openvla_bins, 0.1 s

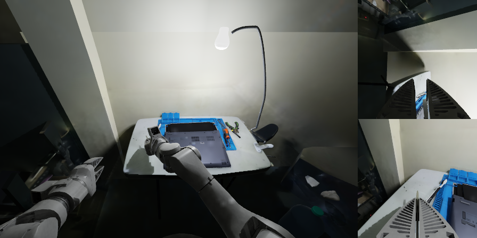R -165 117 791, -43 -3 90, 87 -29 40, 4. L -320 181 583, -12 -12 99, -3 -99 -12, 29. Base. Camera 624, 0 -81 -58

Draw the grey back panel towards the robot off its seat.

125 129 129 128 127 127 0 124 127 127 128 126 128 64 128 128 128
